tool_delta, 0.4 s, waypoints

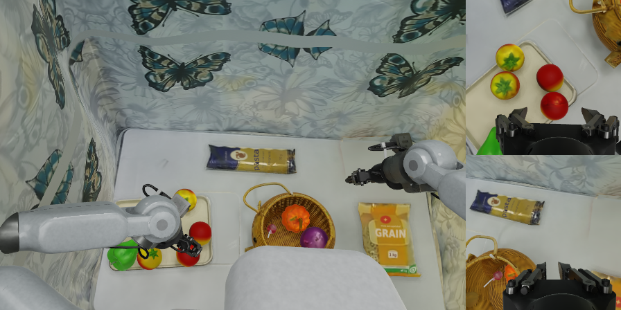R 338 1069 450, -28 93 26, 95 21 24, 22. L -111 1115 294, 12 98 14, 80 0 -60, 89. Camera 1287, 1 90 44, 100 -2 0

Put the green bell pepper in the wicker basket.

R500500500500500500501 L383372516499481520501
